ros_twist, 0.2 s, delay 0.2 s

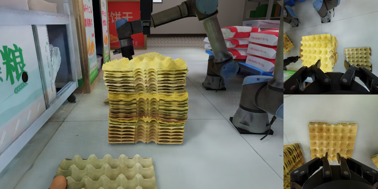R 575 -45 156, -19 6 -98, -18 -98 -3, 36. L 467 503 433, -1 -26 -97, 0 97 -26, 87. Camera 443 1166 453, 6 -94 -33, -100 -6 0

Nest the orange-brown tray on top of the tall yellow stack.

right_twist: {linear: {x: 0.002, y: -0.001, z: -0.008}, angular: {x: -0.01, y: 0.01, z: -0.01}}
right_gripper: {position: 0.036}
left_twist: {linear: {x: 0.000, y: -0.001, z: 0.001}, angular: {x: 0.00, y: 0.00, z: 0.00}}
left_gripper: {position: 0.088}
